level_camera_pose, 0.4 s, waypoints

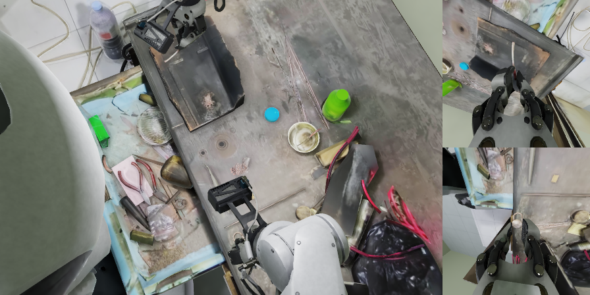R 40 848 78, -29 95 12, 87 21 44, 20. L -75 830 489, -8 96 -27, -77 11 63, 3. Camera 941, 0 95 30, 100 0 0
R510712270471595512587521544020 L481707372492596473423511563003

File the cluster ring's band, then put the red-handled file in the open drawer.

R510711272469594512589524539000 L483706368495593463416516552000
